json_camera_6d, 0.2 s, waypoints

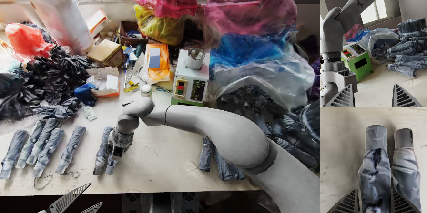R -221 224 730, -36 58 73, -93 -28 -24, 47. L -212 280 454, 76 -43 49, 57 81 -15, 59. Camera 798, 1 -48 -88
{"right": {"position": [-0.221, 0.224, 0.730], "rotation": [-0.069, 0.767, -0.637, -0.930, -0.281, -0.238], "gripper": 0.047}, "left": {"position": [-0.212, 0.280, 0.454], "rotation": [0.330, -0.393, -0.858, 0.565, 0.810, -0.154], "gripper": 0.059}}

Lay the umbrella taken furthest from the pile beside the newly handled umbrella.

{"right": {"position": [-0.223, 0.228, 0.732], "rotation": [-0.064, 0.767, -0.639, -0.929, -0.279, -0.242], "gripper": 0.003}, "left": {"position": [-0.213, 0.280, 0.454], "rotation": [0.313, -0.413, -0.855, 0.578, 0.797, -0.174], "gripper": 0.060}}
